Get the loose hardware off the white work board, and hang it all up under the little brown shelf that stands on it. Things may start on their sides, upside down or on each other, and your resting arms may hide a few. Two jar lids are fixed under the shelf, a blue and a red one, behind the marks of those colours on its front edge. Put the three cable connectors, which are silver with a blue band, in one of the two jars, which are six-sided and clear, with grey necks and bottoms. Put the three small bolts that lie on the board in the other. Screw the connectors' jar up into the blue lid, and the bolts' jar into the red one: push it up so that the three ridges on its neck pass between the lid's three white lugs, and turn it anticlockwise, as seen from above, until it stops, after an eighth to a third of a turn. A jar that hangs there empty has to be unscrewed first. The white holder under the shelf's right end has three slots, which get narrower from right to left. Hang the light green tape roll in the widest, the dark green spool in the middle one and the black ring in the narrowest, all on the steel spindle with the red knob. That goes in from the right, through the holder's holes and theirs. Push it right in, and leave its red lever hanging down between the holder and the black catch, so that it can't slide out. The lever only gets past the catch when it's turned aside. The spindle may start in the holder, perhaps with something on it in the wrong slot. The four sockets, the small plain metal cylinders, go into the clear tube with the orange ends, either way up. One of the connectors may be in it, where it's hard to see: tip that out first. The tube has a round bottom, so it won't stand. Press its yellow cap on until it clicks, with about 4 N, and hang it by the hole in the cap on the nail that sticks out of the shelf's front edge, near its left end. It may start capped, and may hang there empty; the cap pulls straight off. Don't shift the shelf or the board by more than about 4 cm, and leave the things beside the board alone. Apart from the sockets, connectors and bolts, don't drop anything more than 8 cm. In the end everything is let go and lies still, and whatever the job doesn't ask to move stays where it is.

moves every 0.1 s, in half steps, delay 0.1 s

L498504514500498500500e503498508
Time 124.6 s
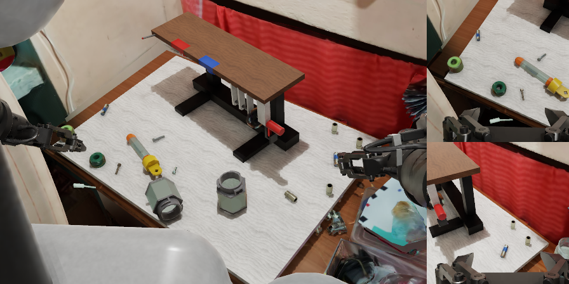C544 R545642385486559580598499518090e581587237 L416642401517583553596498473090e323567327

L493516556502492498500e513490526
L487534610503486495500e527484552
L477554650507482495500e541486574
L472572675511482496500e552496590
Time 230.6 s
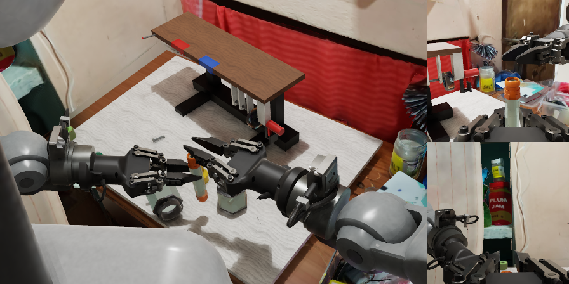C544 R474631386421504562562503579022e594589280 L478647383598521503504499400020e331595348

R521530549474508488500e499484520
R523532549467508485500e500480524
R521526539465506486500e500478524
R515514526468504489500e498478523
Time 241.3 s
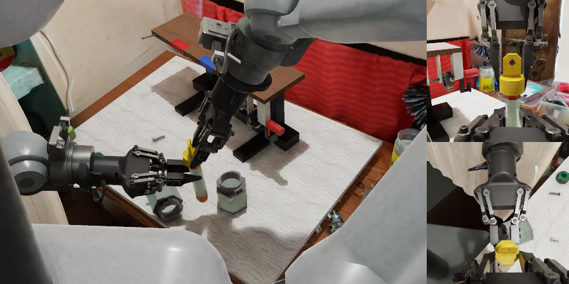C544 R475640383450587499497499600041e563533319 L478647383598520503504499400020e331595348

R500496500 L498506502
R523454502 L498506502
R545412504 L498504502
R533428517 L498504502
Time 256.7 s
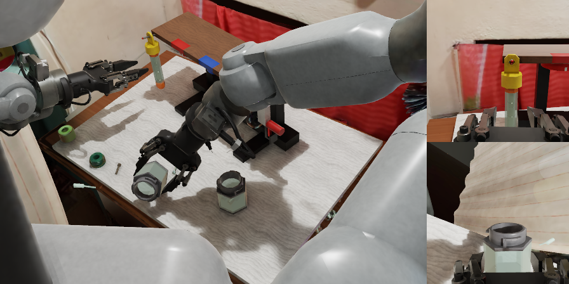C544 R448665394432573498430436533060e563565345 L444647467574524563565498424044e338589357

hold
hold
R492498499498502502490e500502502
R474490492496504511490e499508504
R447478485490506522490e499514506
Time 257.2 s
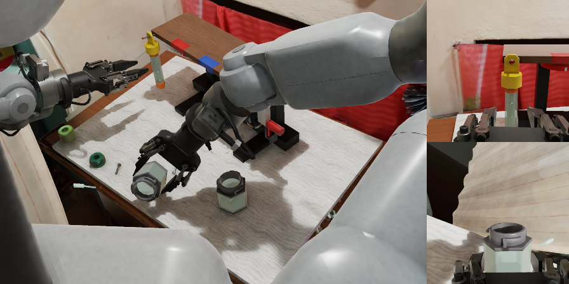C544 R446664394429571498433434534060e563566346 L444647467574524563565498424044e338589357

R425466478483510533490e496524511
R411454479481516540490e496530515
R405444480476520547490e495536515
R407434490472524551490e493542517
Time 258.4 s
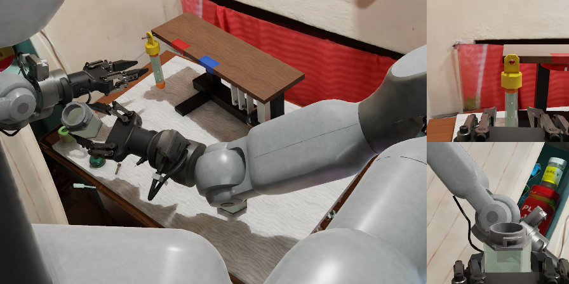C544 R423637416419494558556464575060e560592353 L444647467574524563565498424044e338589357

R567574547459550521490e490554504
R569586533460546515490e490550502
R568588519465542510490e492546499
R562582504471536507490e492542499
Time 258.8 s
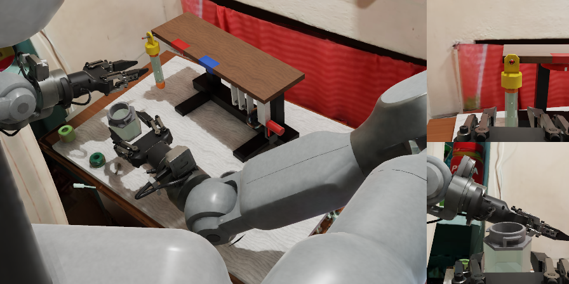C544 R439653426445506584583491555060e559602353 L444647467574524563565498424044e338589357

R550574493474530504490e492534499
R535556490480520503490e492524499
R515530491490510502490e494514501
R503510495e496508501
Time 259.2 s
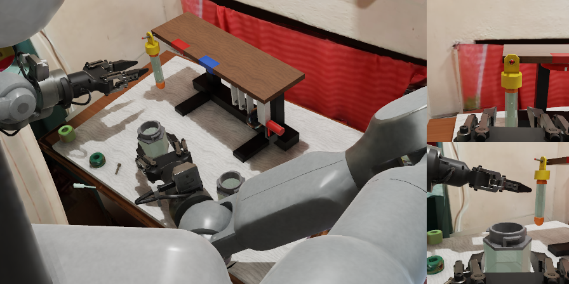C544 R448665425460516590591499541060e558607353 L444647467574524563565498424044e338589357

R495502497
R494498499
R494496499
R494498499
R494498499
R494498499
R496496499
R496496501
hold
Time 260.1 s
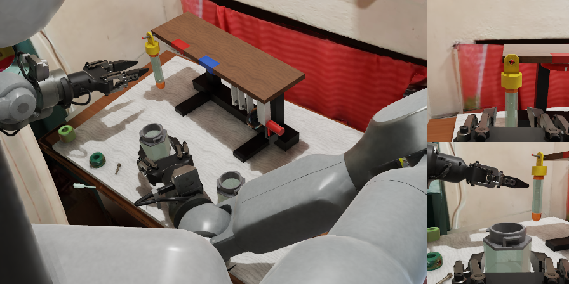C544 R448666425460517590591499541060e557608353 L444647467574524563565498424044e338589357

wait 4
R498508498
R498514498
R500518498
R500518498
R500518498
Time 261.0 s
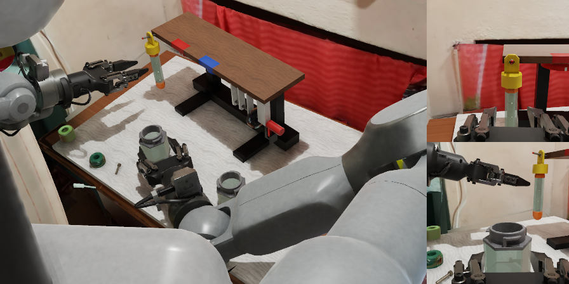C544 R448668425460516590591499541060e557609353 L444647467574524563565498424044e338589357

R500518498e501522494
R500518498e503524491
R504514499
R504508499
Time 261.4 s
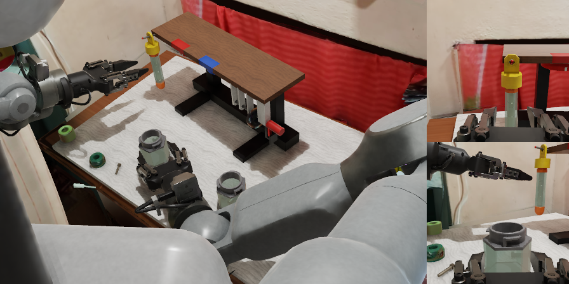C544 R447670425459517590591499541060e557612352 L444647467574524563565498424044e338589357

R504504499
R504502501
R504502501
R504502501
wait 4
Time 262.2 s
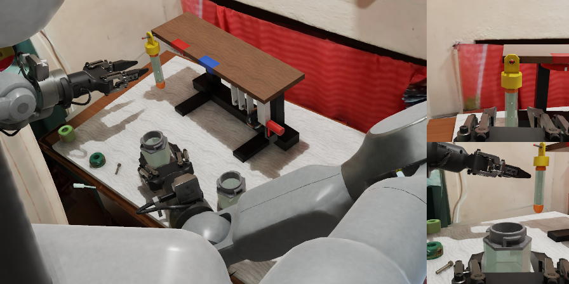C544 R447671425460517590591499541060e557612352 L444647467574524563565498424044e338589357

R500500500500502500514
R500500500500500500514
R498500498500500500511
hold
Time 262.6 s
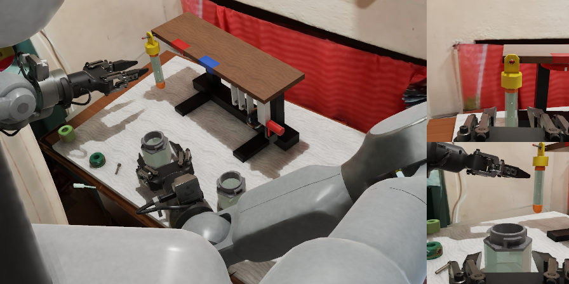C544 R447671425460516590591499541072e557612352 L444647467574524563565498424044e338589357

hold
hold
hold
R508496476e511498492
R528486438e532492476
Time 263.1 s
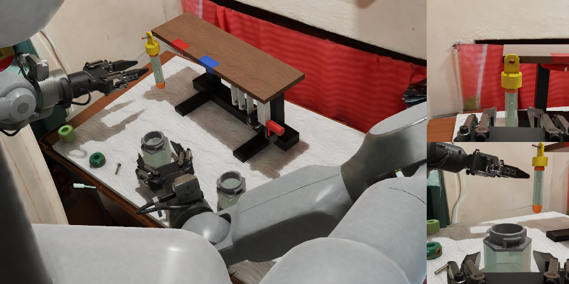C544 R448670424460516590591499540072e558612351 L444647467574524563565498424044e338589357

R536488427e540490471
R523496457e525494481
R510498490
R504500501
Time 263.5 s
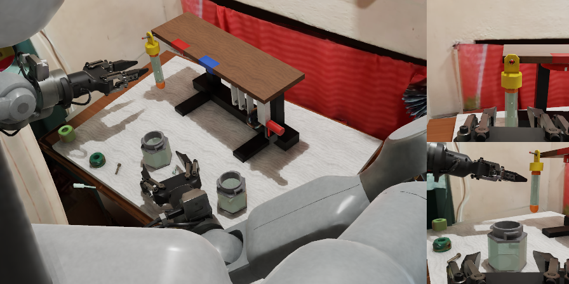C544 R452668414460517590591499541072e562611348 L444647467574524563565498424044e338589357

hold
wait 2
R508484499502498500500e516492489
R524446496508492501500e548476463
R539400489516488499500e579458431
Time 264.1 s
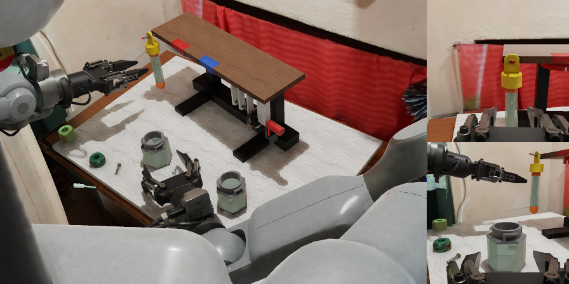C544 R452664413457515589590498544072e567609344 L444647467574524563565498424044e338589357

R554376483520488497500e591448407
R551380477520490497500e583452402
R542414483516494497500e556468427
R523462494506500499500e524484463
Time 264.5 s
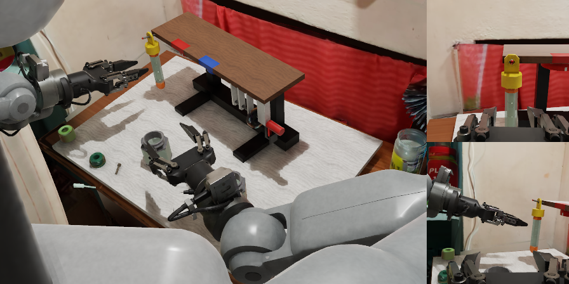C544 R460643409449504586585490551072e579602331 L444647467574524563565498424044e338589357

R510490500
hold
hold
hold
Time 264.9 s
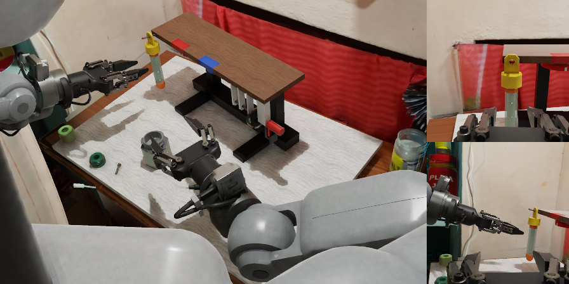C544 R461642409450504586586490550072e582601327 L444647467574524563565498424044e338589357

R506500501e505498491
R518502501498498498500e516496473
R535506502495498497500e528490449
R558506504495500495500e538486424
R573506500493498493500e542480403
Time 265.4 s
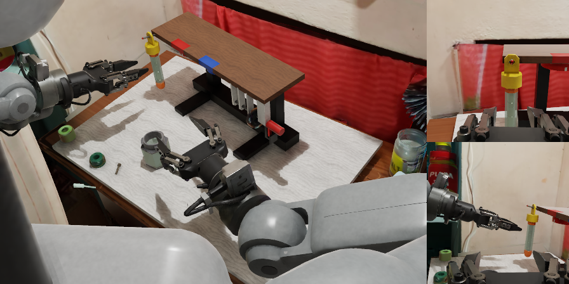C544 R466643408448508585584489553072e586599318 L444647467574524563565498424044e338589357

R588506495491500493500e543476383
R598500489491500495500e536476368
R598498479489500498500e528476359
R601496472487502498500e516476355
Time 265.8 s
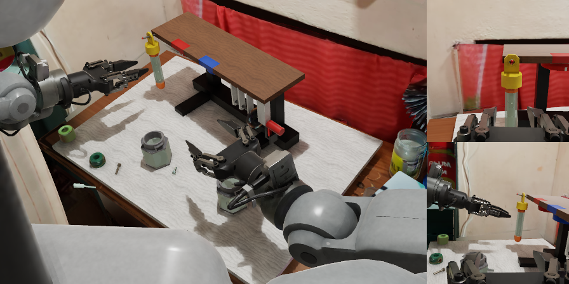C544 R482644405445516582582491557072e593595295 L444647467574524563565498424044e338589357

R593492464488500500500e504476357
R584488459490500502500e495478367
R574494457490502502500e486480383
R558490461492502503500e483488401
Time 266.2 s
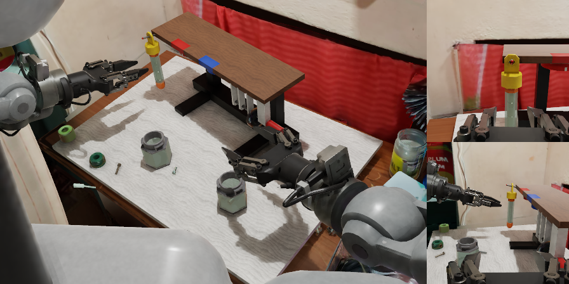C544 R496643396443523579580496560072e593591271 L444647467574524563565498424044e338589357

R542486470494500503500e483492424
R527492481e488494453
R513494494e495498481
hold
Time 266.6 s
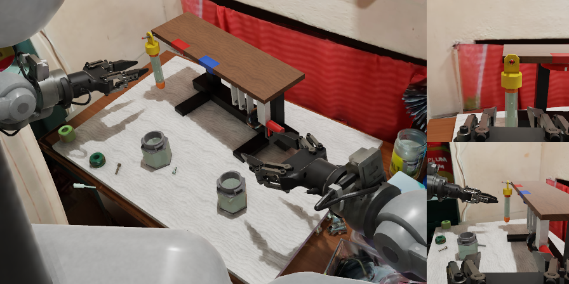C544 R502641392443524578580499559072e591589259 L444647467574524563565498424044e338589357

hold
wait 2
R514506510e501502506
R549516536498494498500e505506517
R583520559498492498500e507510529
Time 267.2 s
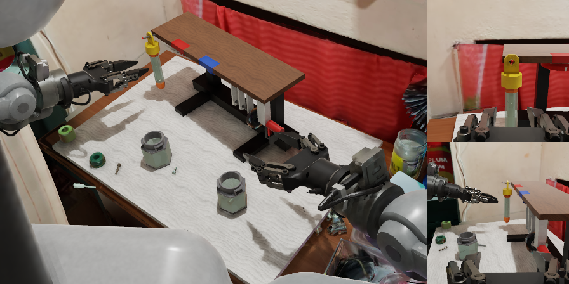C544 R503642393441524577579500561072e591590259 L444647467574524563565498424044e338589357

R581510557500496498500e507508527
R542500531e505504515
R510498510
R499498504
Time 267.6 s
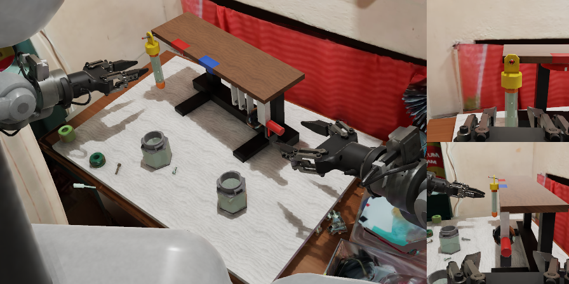C544 R515644400439526575577500563072e592591263 L444647467574524563565498424044e338589357

hold
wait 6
L508510486497504507500e502492502
L526538453487512518500e507472507
L539570408476522535500e514448510
